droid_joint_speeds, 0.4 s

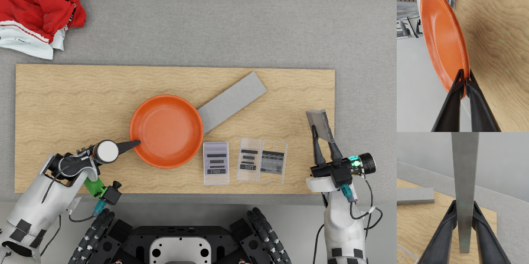R joints -8 -36 12 27 19 16 -36, 302 -267 107, 94 33 0, 32 -93 18, 16. L joints -24 40 -38 5 70 -12 -40, 255 105 72, 31 -77 -56, -23 51 -83, 4. Camera 287 7 830, 0 -4 -100, 4 -100 4

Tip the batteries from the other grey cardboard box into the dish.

[-0.47, 0.22, 0.53, 0.17, -1.09, -0.81, -0.19, 0.65, -0.02, -0.25, -0.12, -0.10, 0.10, -0.23, 0.21, 1.00]
